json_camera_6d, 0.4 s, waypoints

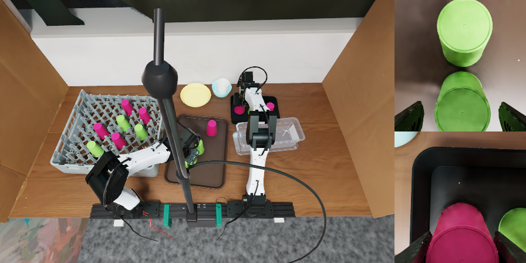R 242 -157 1168, 2 11 99, 100 2 -3, 47. L -34 101 1010, 26 14 96, 83 46 -30, 60. Camera 1010, -2 -51 -86
{"right": {"position": [0.242, -0.157, 1.168], "rotation": [0.020, -0.994, 0.107, 0.999, 0.017, -0.027], "gripper": 0.047}, "left": {"position": [-0.034, 0.101, 1.010], "rotation": [0.484, -0.875, -0.009, 0.834, 0.465, -0.296], "gripper": 0.060}}

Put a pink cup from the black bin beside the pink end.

{"right": {"position": [0.233, -0.208, 1.052], "rotation": [0.067, -0.997, 0.037, 0.997, 0.065, -0.041], "gripper": 0.037}, "left": {"position": [-0.076, 0.056, 0.940], "rotation": [0.374, -0.924, -0.078, 0.879, 0.380, -0.290], "gripper": 0.067}}
